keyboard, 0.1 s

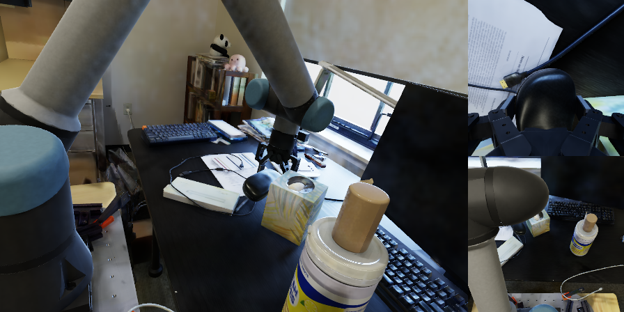R 173 381 714, -7 99 -8, 76 0 -65, 72. Camera 448, 6 41 91, 99 -14 0

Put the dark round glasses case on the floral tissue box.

> a1 r23 w2 x40
